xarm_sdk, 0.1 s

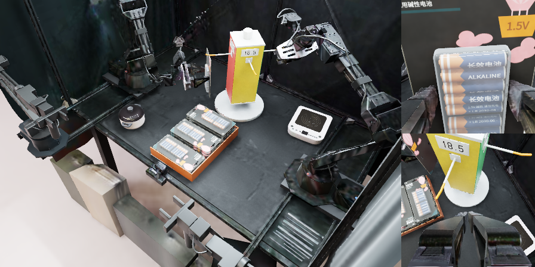R 131 -187 356, 23 55 -80, 92 -40 -1, 0. L 79 112 194, 76 -65 -1, -65 -76 -3, 50. Camera -758 -557 963, 53 44 -73, 64 -77 0
right.set_servo_cartesian([131.1, -187.0, 355.7, -179.2, -36.6, 66.1])
right.set_gripper_position(0)
left.set_servo_cartesian([78.7, 112.0, 194.1, -101.4, -88.1, -119.4])
left.set_gripper_position(765)

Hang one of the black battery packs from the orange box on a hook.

right.set_servo_cartesian([131.2, -187.1, 355.6, -179.2, -36.6, 66.2])
left.set_servo_cartesian([82.6, 103.9, 195.9, -101.7, -88.8, -119.4])
left.set_gripper_position(557)
